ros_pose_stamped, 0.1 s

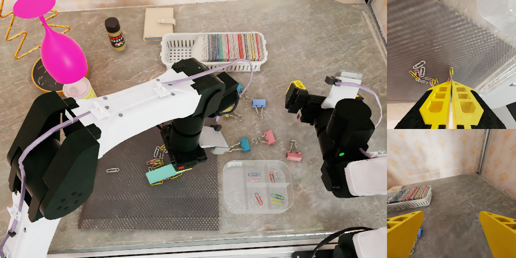R 365 -309 107, 96 -12 -25, -15 -98 -12, 93. L 223 14 53, -20 17 -96, -94 -31 14, 1. Camera -21 -11 703, 45 -1 -89, -5 -100 -1
right_pose: {position: {x: 0.3647, y: -0.3091, z: 0.1067}, orientation: {x: 0.785, y: -0.097, z: 0.611, w: 0.000}}
right_gripper: {position: 0.0930}
left_pose: {position: {x: 0.2232, y: 0.0141, z: 0.0532}, orientation: {x: -0.799, y: 0.587, z: 0.134, w: 0.008}}
left_gripper: {position: 0.0005}

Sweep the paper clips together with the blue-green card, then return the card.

right_pose: {position: {x: 0.3648, y: -0.3091, z: 0.1070}, orientation: {x: 0.785, y: -0.097, z: 0.612, w: 0.000}}
left_pose: {position: {x: 0.2425, y: 0.0430, z: 0.1124}, orientation: {x: -0.900, y: 0.429, z: 0.075, w: 0.014}}
left_gripper: {position: 0.0000}
